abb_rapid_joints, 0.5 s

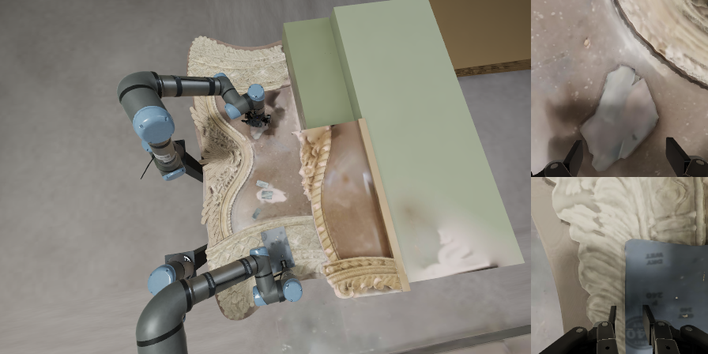R joints -85 -112 -109 -48 90 -183, 563 -419 24, 0 0 -100, -13 99 0, 32. L joints -67 -107 -111 -52 90 135, 544 420 53, 0 0 -100, -93 37 0, 87. Camera 496 -124 1191, 3 19 -98, 99 -16 1
T_ROB_R: MoveAbsJ [-85.4,-112.4,-109.4,-48.1,90.0,-183.4], vmax, fine, tool0;
T_ROB_R: g_MoveTo 31.5;
T_ROB_L: MoveAbsJ [-66.6,-107.5,-110.8,-51.7,89.9,135.0], vmax, fine, tool0;
T_ROB_L: g_MoveTo 87.0;

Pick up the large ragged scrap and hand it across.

T_ROB_R: MoveAbsJ [-83.0,-108.5,-108.0,-54.7,90.5,-172.1], vmax, fine, tool0;
T_ROB_R: g_MoveTo 72.0;
